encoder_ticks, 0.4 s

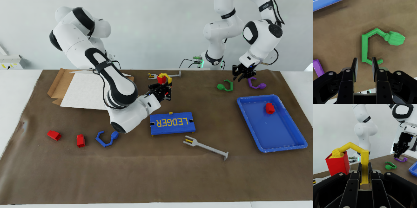R joints -10 48 44 -83 44 86 -125, 440 43 192, -77 63 -12, 62 78 13, 14. L joints 8 -36 1 -162 -4 120 29, 296 467 80, -9 -9 -99, -23 -97 11, 27. Camera 1041 -46 876, -58 3 -82, 2 100 2
1932,2596,2553,1106,2552,3030,623,14,2136,1634,2055,208,1998,3415,2373,27

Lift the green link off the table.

1930,2590,2553,1100,2552,3031,624,0,2127,1678,2053,157,1989,3516,2377,28
